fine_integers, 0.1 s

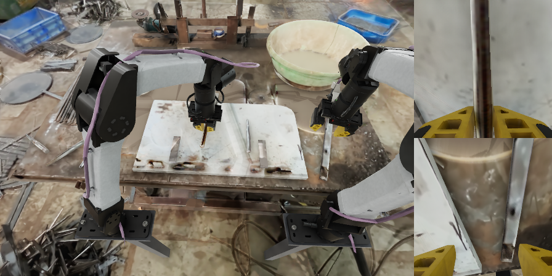R 263 -326 101, 2 2 -100, -32 -95 -2, 53. L 292 43 69, -1 2 -100, -12 -99 -2, 14. Camera -124 8 607, 57 4 -82, 3 -100 -3
26267,-32602,10063,-30793,5077,-318,5275,29202,4290,6898,-31126,1951,129,1429

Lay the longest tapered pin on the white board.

25568,-33833,10464,-30880,5173,-239,5338,29634,2593,7592,-31342,1175,-145,0
